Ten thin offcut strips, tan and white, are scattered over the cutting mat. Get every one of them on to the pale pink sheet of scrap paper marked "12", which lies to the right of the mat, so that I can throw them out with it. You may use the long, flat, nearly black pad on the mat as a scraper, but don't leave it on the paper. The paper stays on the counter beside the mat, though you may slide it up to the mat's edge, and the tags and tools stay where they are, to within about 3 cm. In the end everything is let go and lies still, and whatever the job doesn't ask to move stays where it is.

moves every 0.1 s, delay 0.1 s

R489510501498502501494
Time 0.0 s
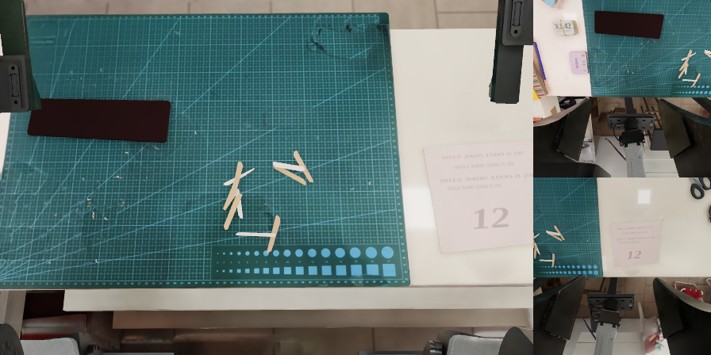C571 R567636323502586551600500497087 L428638320500589545600498503087

R477520502496503501494
R468527503494505502500
R477515503498507500500
R480511504501510500494
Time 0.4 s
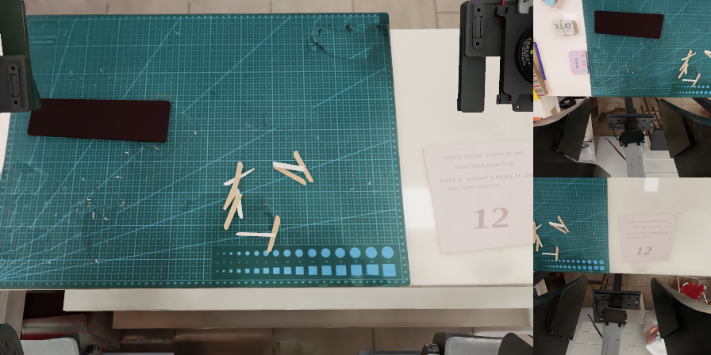C571 R557645322499591542600502500082 L428638320500589545600498503087

R479514504501511500494
R472521504498511500500
R479514504500510500500
R480514505500510500494
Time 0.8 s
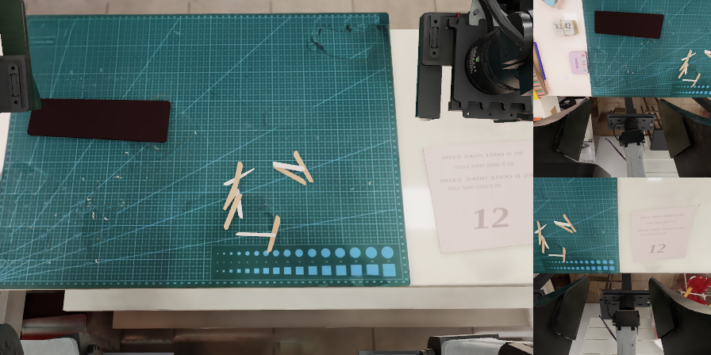C571 R549652322500593538600502495076 L428638320500589545600498503087

R478519506499511500494
R471525506497510500500
R478520507497509500500
R479522508497510500494
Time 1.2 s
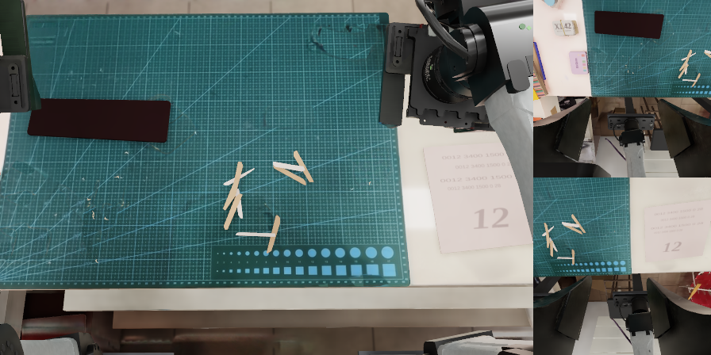C571 R540658322501594534600502491070 L428638320500589545600498503087

R477524508496511500494
R470529506495511500500
R477523505496509500500
R478524505496510500494
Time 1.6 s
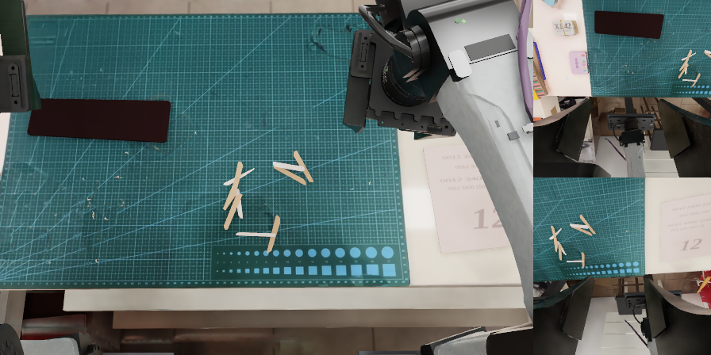C571 R531666323502596528599502486065 L428638320500589545600498503087

R476524506496510500494
R470530506495510500500
R477525504496508500500
R478525503495509500495
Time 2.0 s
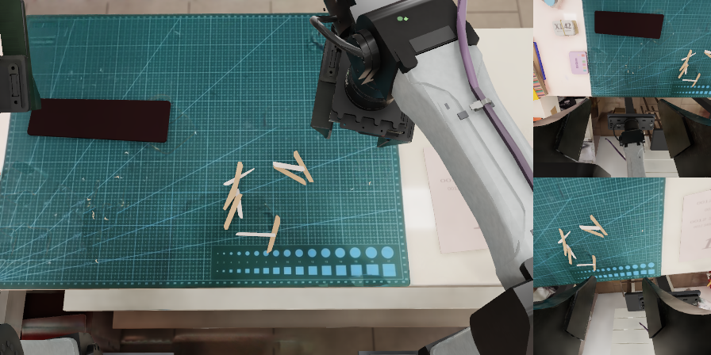C571 R523673324502597523598502480059 L428638320500589545600498503087

R475524504496509500495
R468530504494509500500
R474524503495508500500
R474523504496509501494
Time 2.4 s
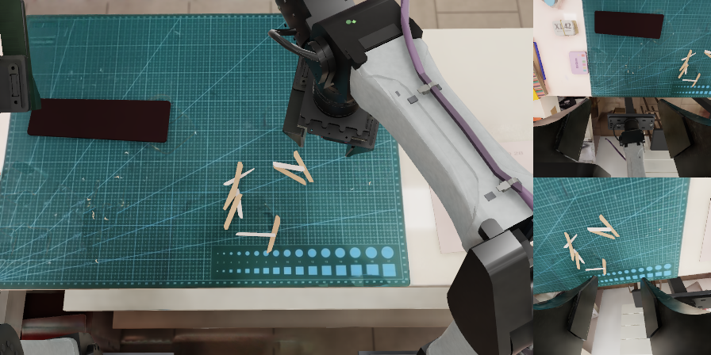C571 R515682324504599517597500476055 L428638320500589545600498503087

R472521505496509502494
R465525505495509502500
R470520504495507502500
R469518504496507503494
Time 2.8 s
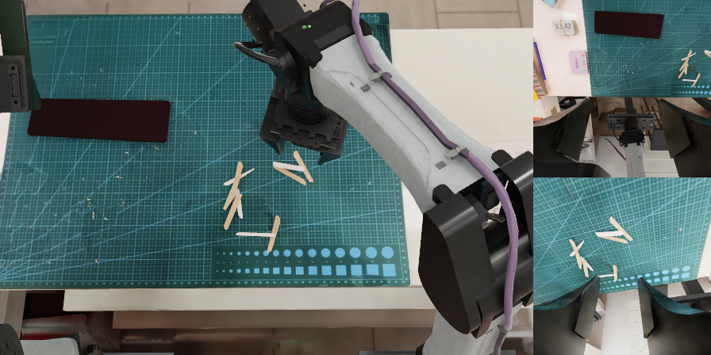C571 R507690325506599512595498470049 L428638320500589545600498503087

R466518505496508504494
R463521505494508504500
R468519503494507503500
R472516501495507503494
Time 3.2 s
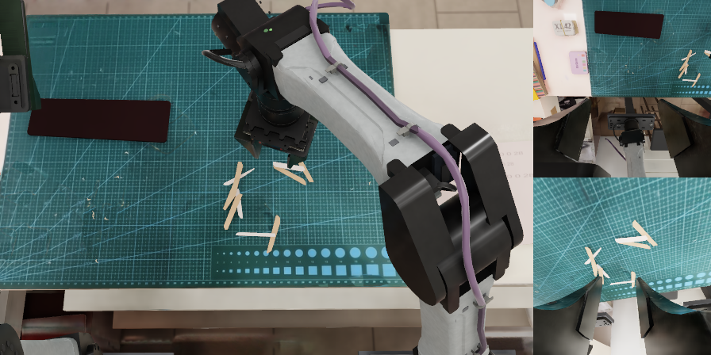C571 R498698327505600507594498466043 L428638320500589545600498503087

R476512500496506503494
R476510500496506503500
R479511500496505502500
R482509499496505501500
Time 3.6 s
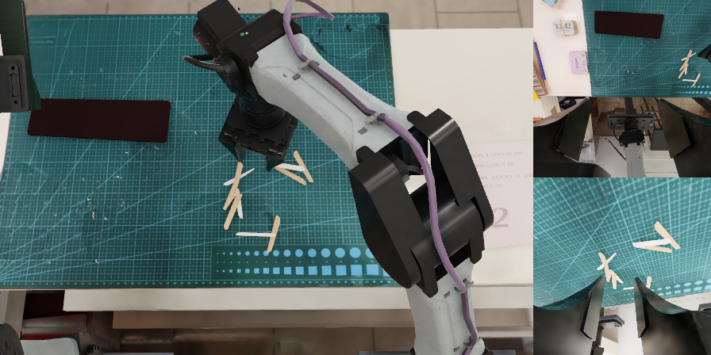C571 R493701327503600505593499463038 L428638320500589545600499503087

R484507498496504501500
R486506498496504501500
R487506498496503501500
R488506497496503501500
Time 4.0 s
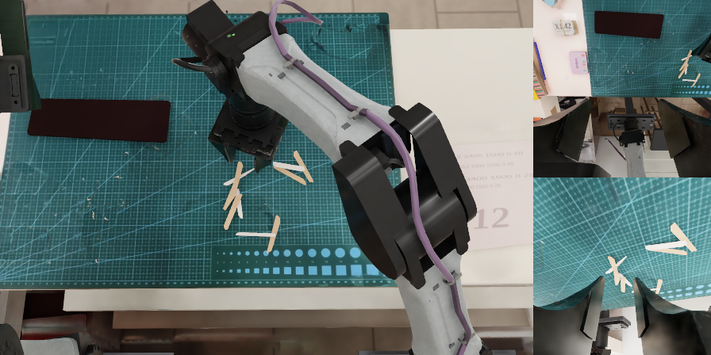C571 R490704328503600503592499461038 L428638320500589545600499503087

R488507496496503501500
R489505496496503501500
R491503497497503501500
R493501497497502500500
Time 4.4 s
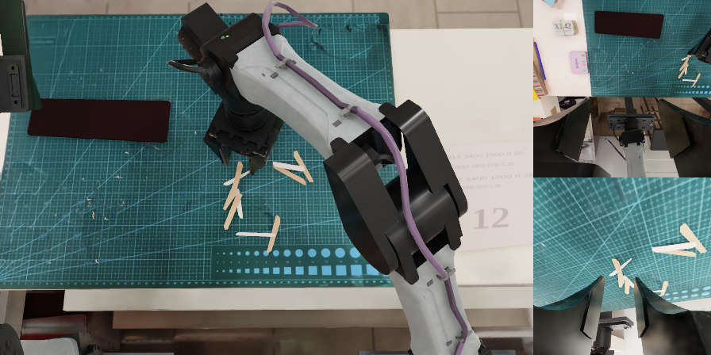C571 R488705328502600502592499460038 L428638320500589545600499503087

R494500497497502500500
R494500497497502500500
R495501495497502500500
R498502493497501499500
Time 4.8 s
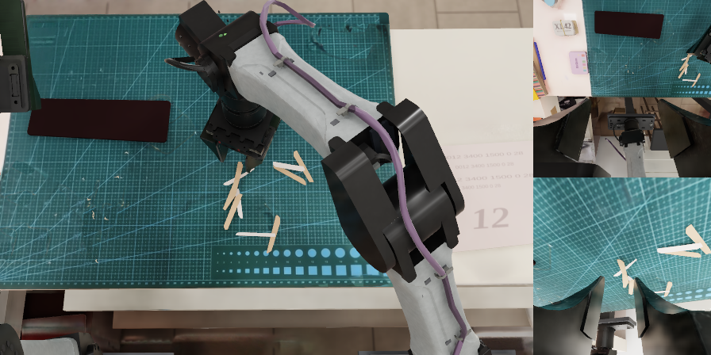C571 R487705329501600502591500459038 L428638320500589545600499503087

R500501493497501499500
R502500495497501499500
R503500496
R503500497
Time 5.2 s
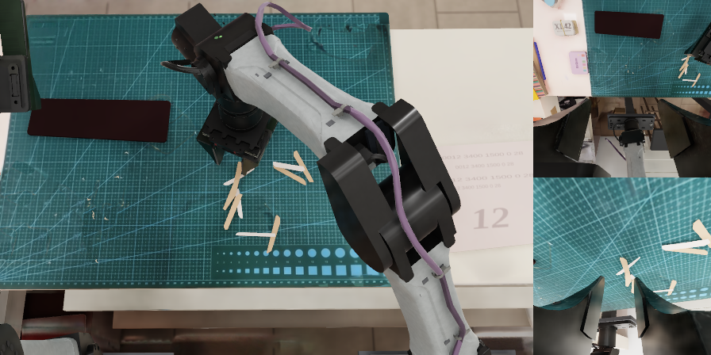C571 R486706327501600500591499458038 L428638320500589545600499503087

R503499498
R502499499
hold
hold
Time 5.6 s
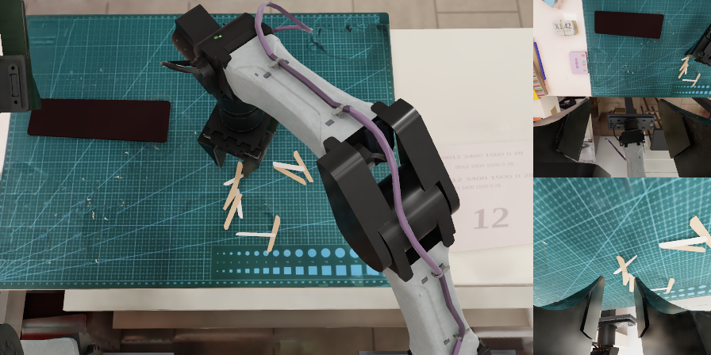C571 R486706327502600499591498458038 L428638320500589545600499503087

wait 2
R501511498
R502522495
R502525495
R500523498
R495514505504499502500
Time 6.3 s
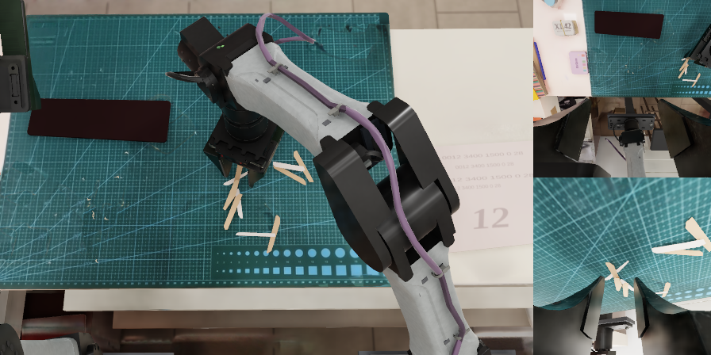C571 R488710324504600497591495458038 L428638320500589545600499503087

R495511505504499502500
R496509504503499502500
R497509502
R498509501
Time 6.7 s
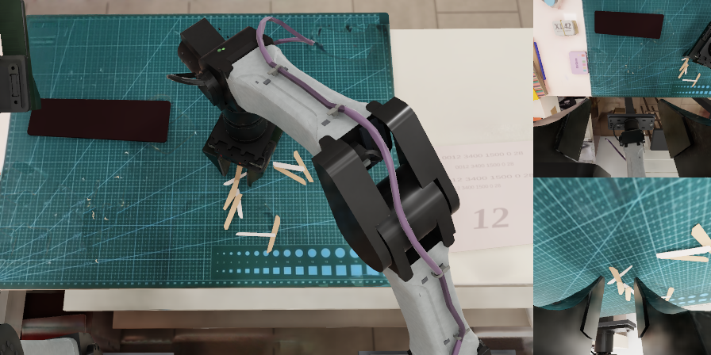C571 R487711325502600498591497458038 L428638320500589545600499503087

R498508501
R498506501501499500494
R498505501501499500494
R499505500501499500488
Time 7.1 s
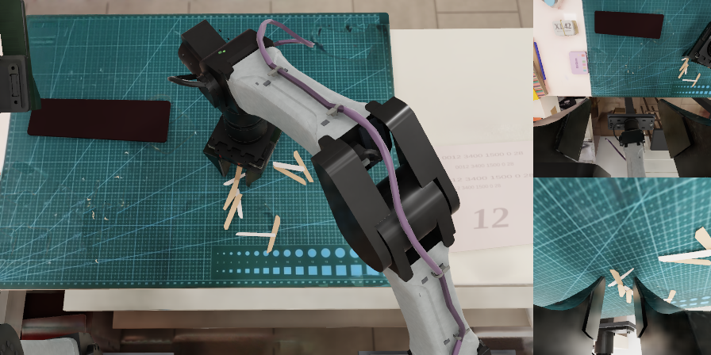C571 R487712325501600499591498458032 L428638320500589545600499503087

R500504499500500500488
R501504498500500499488
R501504499500500499488
R500504499500500499489
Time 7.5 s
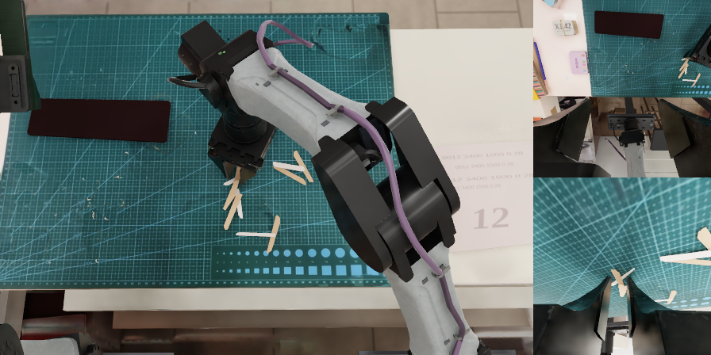C571 R487712325501600499591498458016 L428638320500589545600499503087

R500504500500500499491
R500504500500500499493
R500504501500500500495
R500504500500500499495
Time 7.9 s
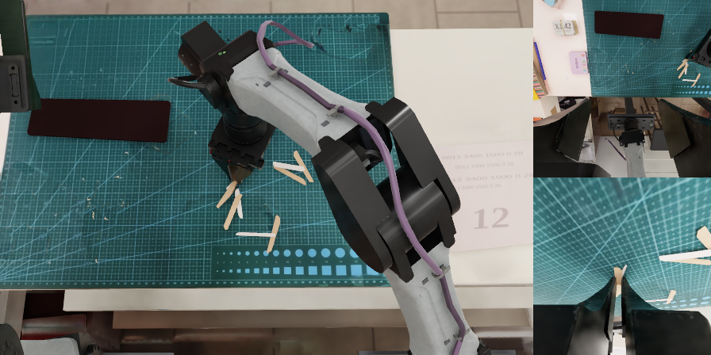C571 R487712325501600499591498458007 L428638320500589545600499503087

R500504501500500499495
R500504501500500499495
R500488501500500499504
R500472501
R515463500
R532454498
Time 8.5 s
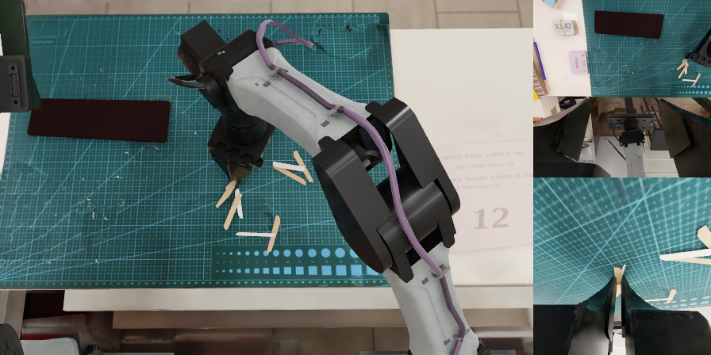C571 R486710325501600499591499459006 L428638320500589545600499503087

R532459496
R526461496
R516468497
R512475495
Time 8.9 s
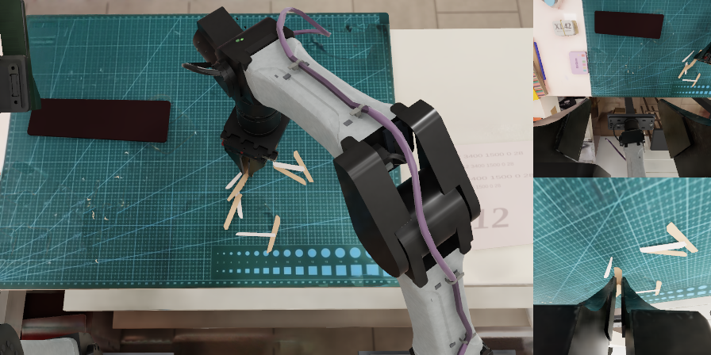C571 R492706326501600499591499458006 L428638320500589545600499503087

R511476495
R510476495
R509478496
R506483498
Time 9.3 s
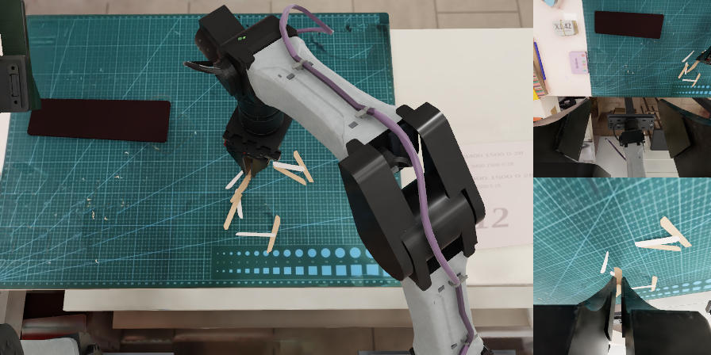C571 R493702324501600499591498459006 L428638320500589545600499503087

R505490500
R503496502
R501498504
R500499504
